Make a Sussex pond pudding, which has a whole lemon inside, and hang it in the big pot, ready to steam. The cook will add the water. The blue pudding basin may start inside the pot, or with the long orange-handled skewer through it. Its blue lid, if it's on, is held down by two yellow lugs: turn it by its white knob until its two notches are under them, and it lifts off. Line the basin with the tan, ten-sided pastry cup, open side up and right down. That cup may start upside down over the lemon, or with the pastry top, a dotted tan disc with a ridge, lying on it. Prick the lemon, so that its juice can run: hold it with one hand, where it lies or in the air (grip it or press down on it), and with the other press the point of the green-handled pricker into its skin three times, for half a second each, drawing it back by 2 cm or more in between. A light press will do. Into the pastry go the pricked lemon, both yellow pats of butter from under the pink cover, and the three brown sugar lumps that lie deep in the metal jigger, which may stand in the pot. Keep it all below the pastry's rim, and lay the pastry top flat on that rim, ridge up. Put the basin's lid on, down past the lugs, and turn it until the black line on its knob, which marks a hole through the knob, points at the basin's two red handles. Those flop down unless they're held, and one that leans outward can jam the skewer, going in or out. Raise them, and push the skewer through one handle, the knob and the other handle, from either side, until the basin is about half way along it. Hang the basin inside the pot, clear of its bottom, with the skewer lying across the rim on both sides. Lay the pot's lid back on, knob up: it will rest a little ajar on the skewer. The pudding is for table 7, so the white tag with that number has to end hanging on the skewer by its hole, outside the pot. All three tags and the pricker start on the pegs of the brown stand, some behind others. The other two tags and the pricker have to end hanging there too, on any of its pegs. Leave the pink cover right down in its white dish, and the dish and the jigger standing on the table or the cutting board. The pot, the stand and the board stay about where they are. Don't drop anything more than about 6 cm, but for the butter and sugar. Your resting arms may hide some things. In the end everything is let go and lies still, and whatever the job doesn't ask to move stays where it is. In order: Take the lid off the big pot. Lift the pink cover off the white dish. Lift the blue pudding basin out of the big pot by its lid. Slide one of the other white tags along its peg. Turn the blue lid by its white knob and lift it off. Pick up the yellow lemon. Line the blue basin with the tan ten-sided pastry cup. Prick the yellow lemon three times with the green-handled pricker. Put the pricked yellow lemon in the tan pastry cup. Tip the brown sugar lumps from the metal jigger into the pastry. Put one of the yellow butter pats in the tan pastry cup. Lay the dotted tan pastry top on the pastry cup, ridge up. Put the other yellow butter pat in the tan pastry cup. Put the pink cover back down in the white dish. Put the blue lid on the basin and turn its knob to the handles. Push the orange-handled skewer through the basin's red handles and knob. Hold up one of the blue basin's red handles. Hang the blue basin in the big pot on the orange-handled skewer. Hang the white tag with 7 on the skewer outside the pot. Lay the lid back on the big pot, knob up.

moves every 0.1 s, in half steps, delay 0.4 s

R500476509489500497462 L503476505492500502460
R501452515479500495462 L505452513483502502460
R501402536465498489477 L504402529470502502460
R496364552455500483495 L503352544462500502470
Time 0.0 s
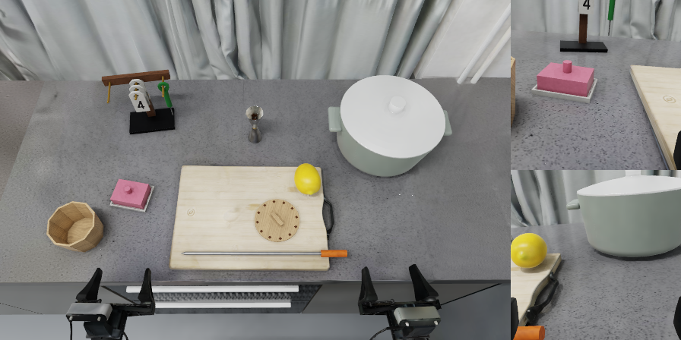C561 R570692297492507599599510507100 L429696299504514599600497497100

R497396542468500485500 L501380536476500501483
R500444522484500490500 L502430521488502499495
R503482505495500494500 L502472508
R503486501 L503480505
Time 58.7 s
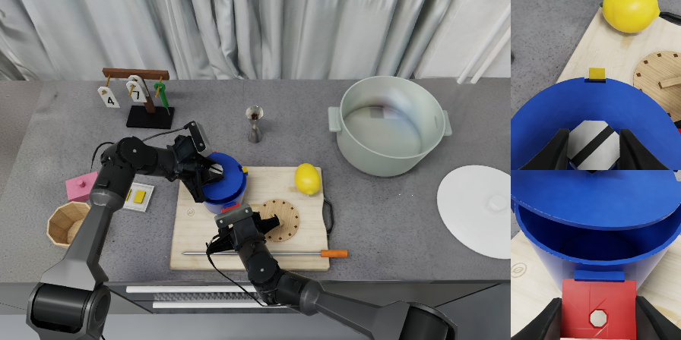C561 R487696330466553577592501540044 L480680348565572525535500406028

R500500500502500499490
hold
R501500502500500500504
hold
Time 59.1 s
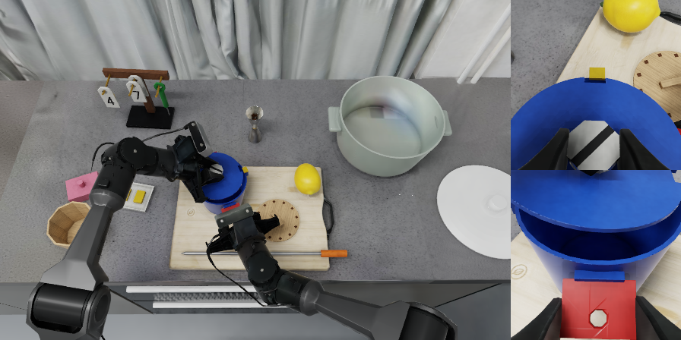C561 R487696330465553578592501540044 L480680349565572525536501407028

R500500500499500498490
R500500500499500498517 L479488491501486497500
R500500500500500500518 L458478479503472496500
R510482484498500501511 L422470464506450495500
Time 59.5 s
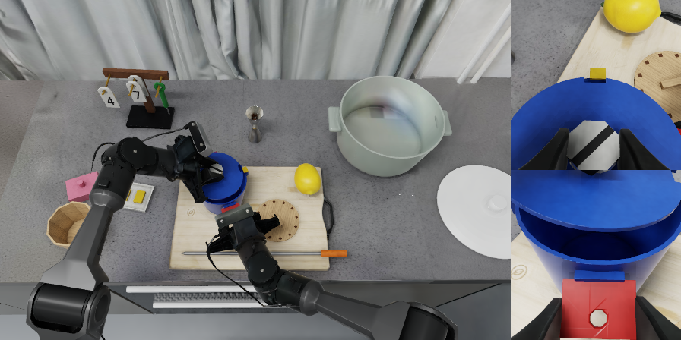C561 R487696330465553578592501540044 L480680349565572525536501407028

R517466468 L396466457508432494500
R540448472494502497500 L376476452510418493500
R561438486490504494500 L366488451511412490500
R591450518478508489500 L365512453511412490500
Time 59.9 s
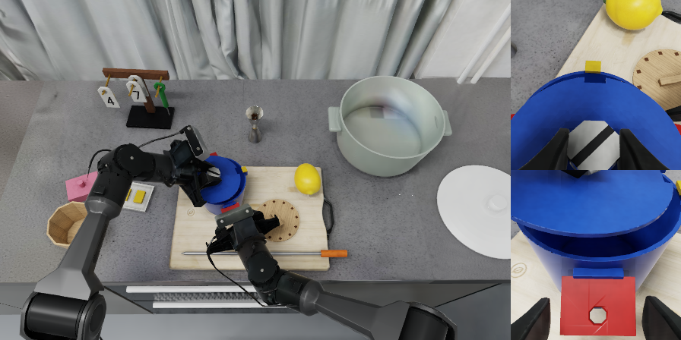C561 R487696330466553577592502540060 L476678345562571533546501411028

R613460547468510487500 L370530458511414492500
R630478567460510485500 L380566468511424494500
R633488573457508486500 L388592475510430497500
R620492570459504490500 L401612484512440501500
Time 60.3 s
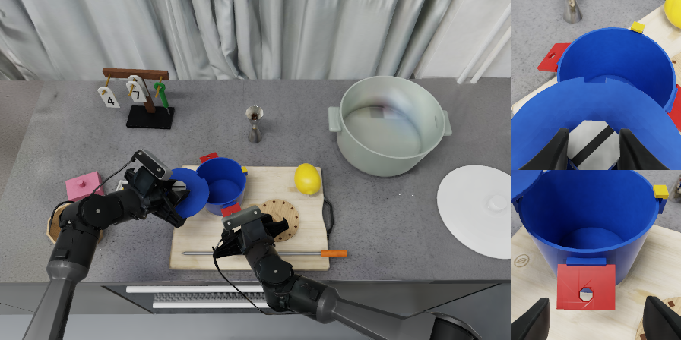C561 R493689326467558575592502539060 L459675335546567558577502436028

R608492568462502493500 L409616489513446502500
R582496558469500496500 L428598497511460503500
R564498553477500499500 L445578504509470504500
R537496541487500500500 L464552512511484508500
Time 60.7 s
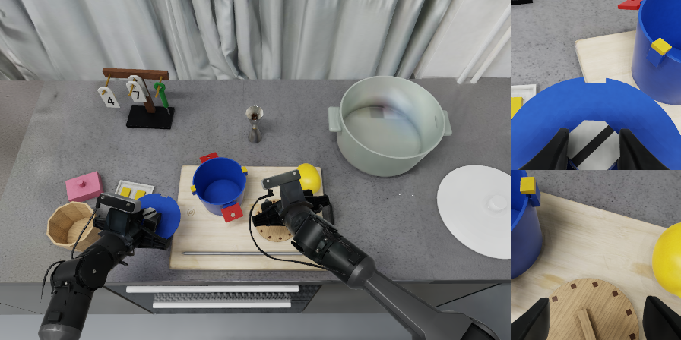C561 R517687336483577561596499528060 L442688325522564573596499472028

R519494533493500504500 L475542517514492509500
R501492524499500507500 L483534520510498511500
R491490518505498509500 L491528521507502510500
R488490515507498510500 L495514521505504509500
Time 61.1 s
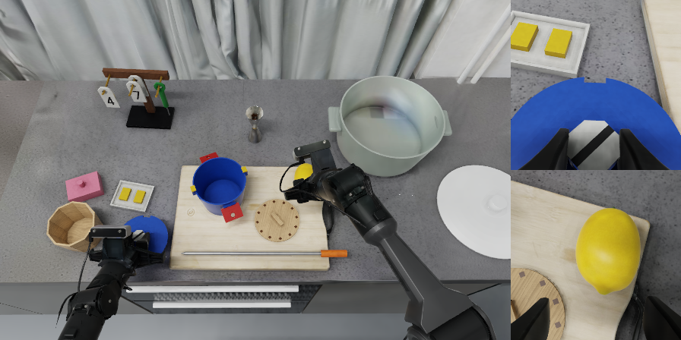C561 R535687344491590542597497526060 L431707320505563578600496497028

R486490516507498510500 L499504521506506508500
R486490516507500510500 L499502516505506509500
R486490516507500510500 L499502516504506507500
R488490515507500510500 L498502514502506508500
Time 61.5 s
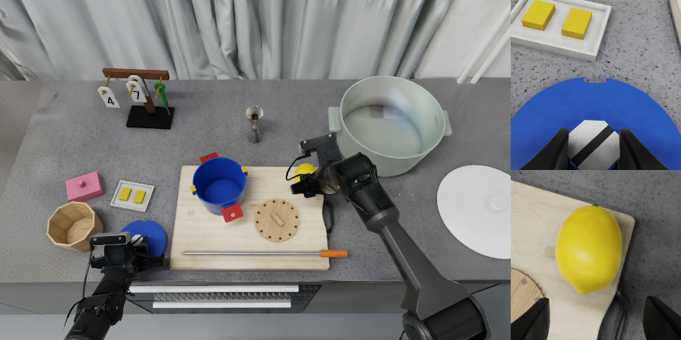C561 R537687345492592540597497526060 L430712321501561579600497501028

R490492512505500506500 L498502514502506508500
R493494508 L498502513502506508500
R496498505 L498500510
L498498505
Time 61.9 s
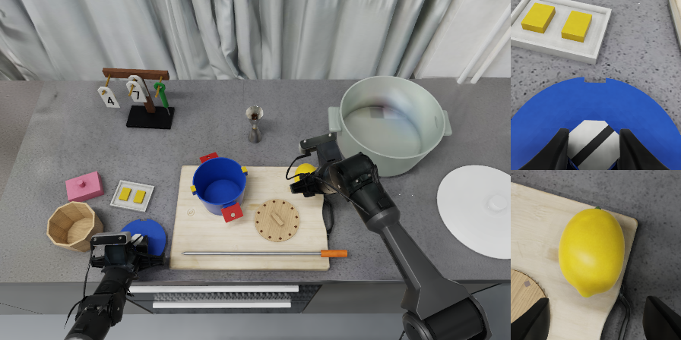C561 R537687346490591540597499526060 L430712321501561580600497500028

hold
hold
hold
hold
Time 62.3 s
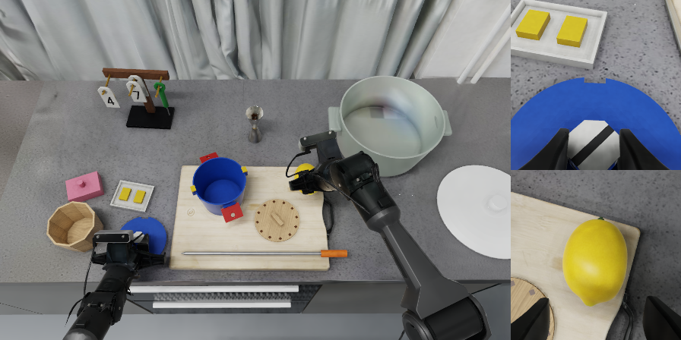C561 R536686347489590542597500526060 L430712323502560580600500498028

hold
R493522508500502500533 L500500500499500498517
R489542517500506500533 L503502501497500499517
R488560524500508500519 L500476500497498499510
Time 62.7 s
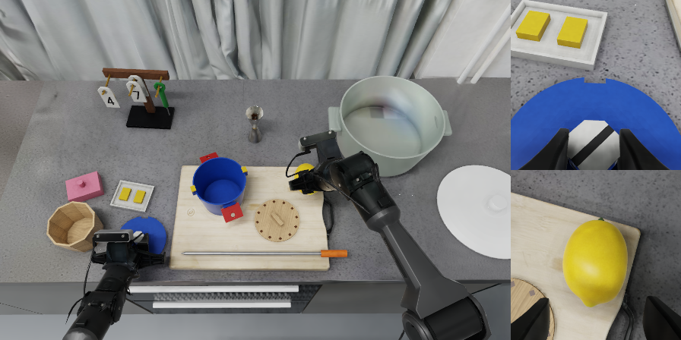C561 R536686347489590542597500526060 L430712323502560580600501497028

R491568525499508498500 L496448500
R495558521 L483414493503490496500
R498544517 L471392488508484494500
R501536515501502497500 L445400477496470488500
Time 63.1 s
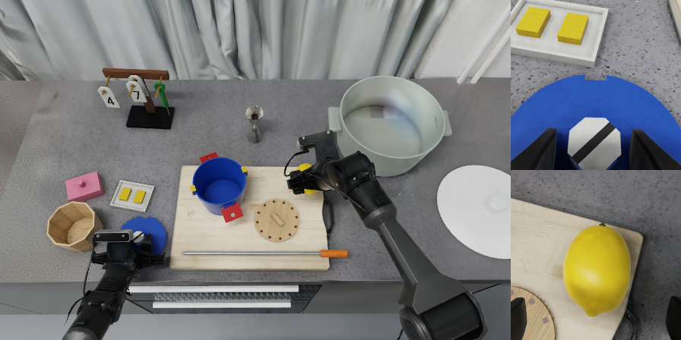C561 R534691350489590543597501523092 L429712323501562579600501498044

R504534516 L424414467484458486500
R505534513 L399442458475444482500
R504532512 L382460451473432478500
R505520506 L381470449475432477500
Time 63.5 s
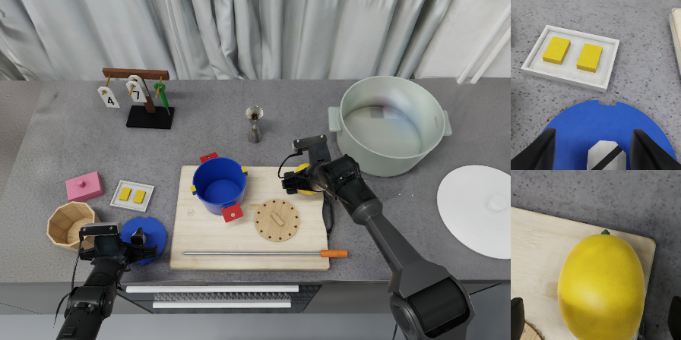C561 R533699354490590542598502521092 L424698322495561579600499507044

R507510501 L386474451475436479500
R508502498 L407480461477448483500
R508500498 L427482468481458485500
R508500498 L454490477487472489500
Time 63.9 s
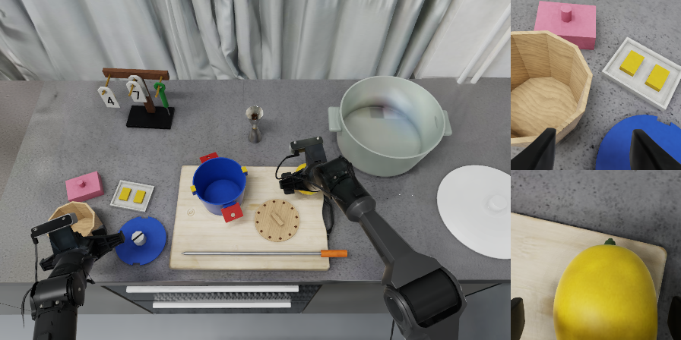C561 R532705356489590542598502521092 L406687316476572565590491543044

R510500497 L469492480491480491500
R508500498 L486498487493490495500
R505496497 L495502491495496498500
R504494500 L501504493
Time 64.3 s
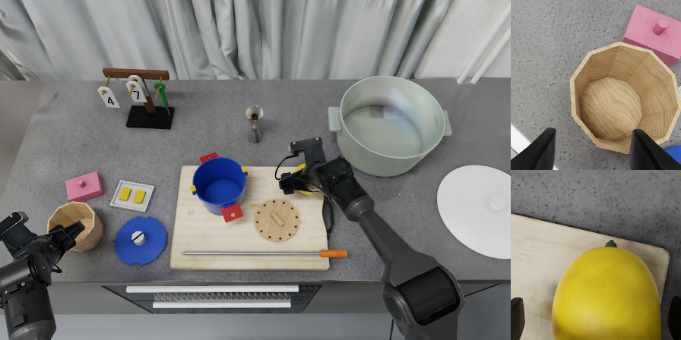C561 R532705356490590542598502521092 L392684311468580551576490564044

R502494499 L503504494
R502496499 L503504494
L503504494
L504504495
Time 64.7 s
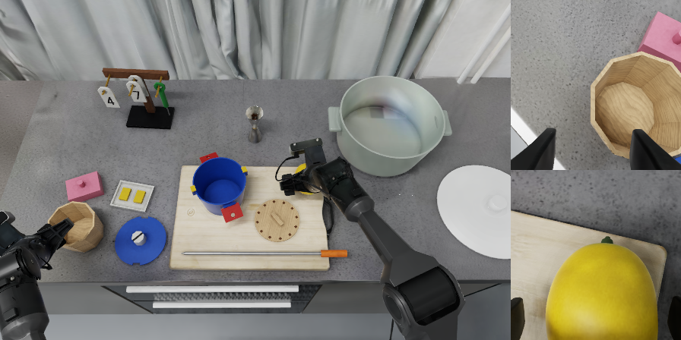C561 R533706356491590542598500521092 L389683310466582547571490569044

L503502496
L504502498
hold
hold
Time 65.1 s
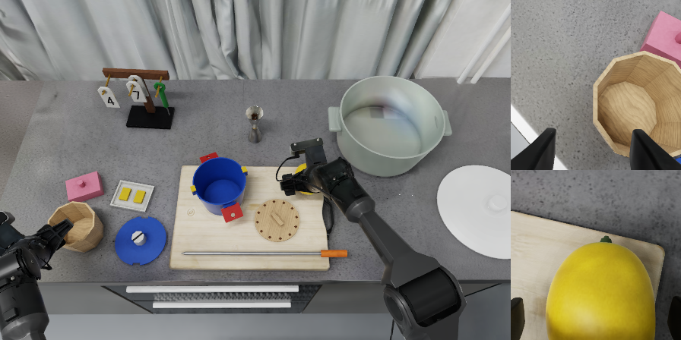C561 R533705356491590542598500521092 L389683309466582546571490570044

hold
hold
R500500500500500500460 L494518510499498498483
R500500500500500500460 L488536520500498500483
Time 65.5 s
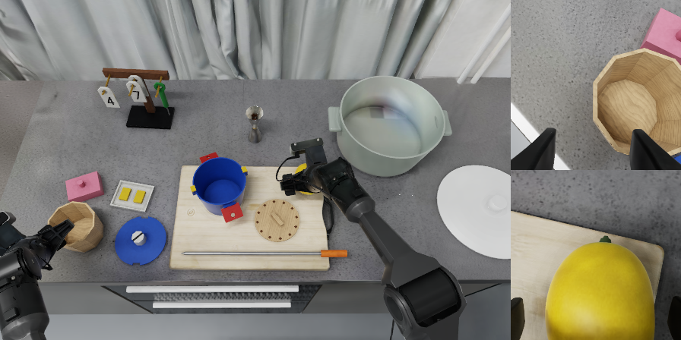C561 R533705356491590542598500521092 L389683309466582546571491569044

R500500500500500500474 L481554533502496499491
R498500501500500500491 L474562541
R500480500500500500493 L475558538
R500460500500500500493 L477550534
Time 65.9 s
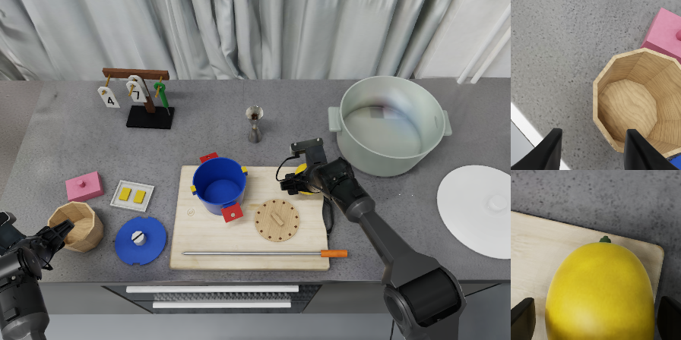C561 R533705356491590543598500521062 L389685310466583545571491570028

R500444500501500502493 L480538526
R499430503 L483528523
R496438502 L487516514
R496450500 L492508506
